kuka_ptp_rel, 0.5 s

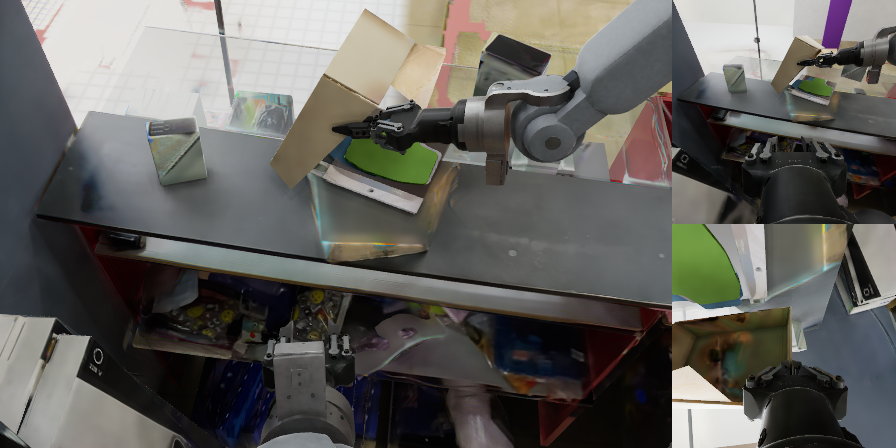R joints -126 -66 55 106 -40 -40 -9, 666 -84 163, 87 41 -29, -35 91 22, 5. L joints 119 4 -77 -118 -82 33 16, 485 187 172, 53 -59 -61, -74 -68 2, 42. Camera 252 420 830, 37 -45 -81, -77 -64 0

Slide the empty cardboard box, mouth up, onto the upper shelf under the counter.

R: PTP_REL {A1 0.78, A2 0.83, A3 0.69, A4 0.41, A5 1.08, A6 1.47, A7 0.26}
R: GRIP(0.0)
L: GRIP(40.5)
